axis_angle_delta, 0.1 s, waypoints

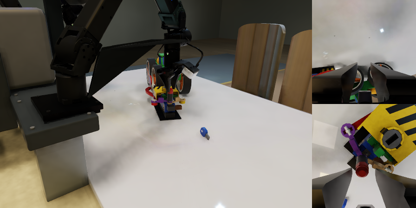R 392 -125 122, 0 2 -100, 96 29 1, 35. L 248 278 224, 43 0 -90, 41 89 19, 23. Camera -146 -737 383, 56 74 -37, 79 -61 0

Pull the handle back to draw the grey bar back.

right position: -1.4 -3.2 5.5; rotation: 0.05 0.93 -0.37 0.7; gripper: 3.6
left position: 0.0 0.0 0.1; rotation: 0.73 0.16 -0.66 0.4; gripper: 2.2
